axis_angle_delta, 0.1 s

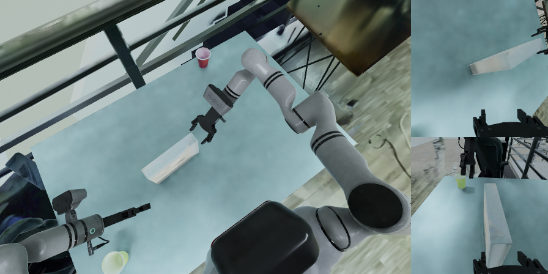R 403 -102 151, -6 70 -71, 100 9 0, 64. L 288 203 175, -6 -58 -81, -28 -78 57, 64. Camera 171 24 855, 28 -19 -94, -56 -83 0

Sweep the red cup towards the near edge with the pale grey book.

right position: -0.2 2.4 0.2; rotation: 0.81 -0.04 -0.58 0.1
left position: 0.0 0.0 0.0; gripper: 6.4
